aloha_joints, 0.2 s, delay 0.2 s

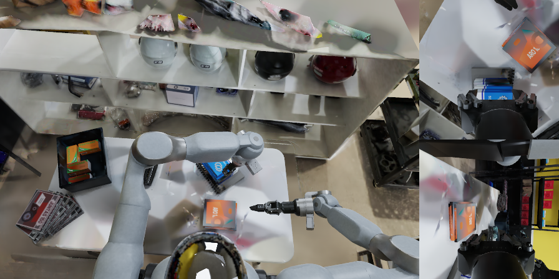R joints 7 15 -90 93 -70 41 53, 314 -185 164, -1 96 -28, 0 28 96, 22. L joints -32 -91 84 -75 -16 23 73, 477 -97 186, 11 8 -99, -62 78 0, 81. Camera -7 -1 1294, 50 1 -87, 5 -100 1
[-0.563, -1.587, 1.460, -1.301, -0.276, 0.406, 1.275, 0.79, 0.124, 0.262, -1.563, 1.624, -1.220, 0.714, 0.918, 0.22]

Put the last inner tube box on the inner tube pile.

[-0.563, -1.587, 1.460, -1.301, -0.277, 0.406, 1.275, 0.80, 0.130, 0.255, -1.561, 1.629, -1.221, 0.720, 0.917, 0.22]
